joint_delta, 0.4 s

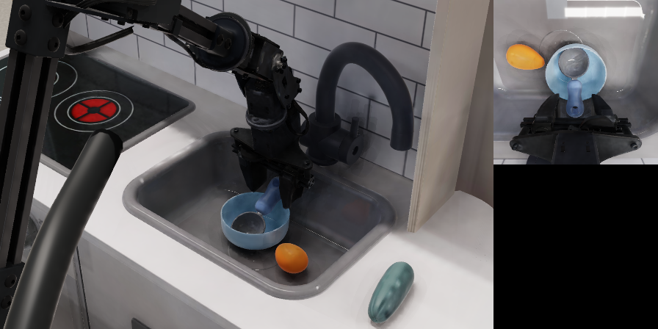R joints 9 28 10 -1 43 11, 378 70 45, 16 1 -99, -2 100 0, 40. Camera -147 -350 548, 62 54 -58, 66 -75 0

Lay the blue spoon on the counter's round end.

R497504492498502501466
